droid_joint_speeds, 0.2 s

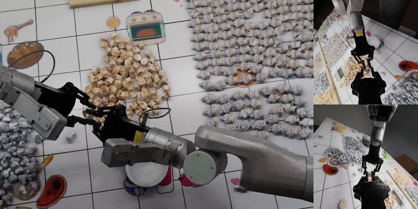R joints 26 19 -77 -94 4 12 -10, 371 168 130, 55 80 -25, 78 -39 49, 13. L joints -75 57 99 -79 -20 -39 -59, 389 186 119, -16 -64 -75, -69 62 -38, 31. Camera 118 75 894, 32 -5 -95, -16 -99 0

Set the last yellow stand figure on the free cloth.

[0.00, -0.01, 0.00, 0.01, 0.00, 0.00, -0.01, 1.00, -0.16, 0.01, 0.18, 0.04, -0.10, -0.06, -0.01, 0.55]
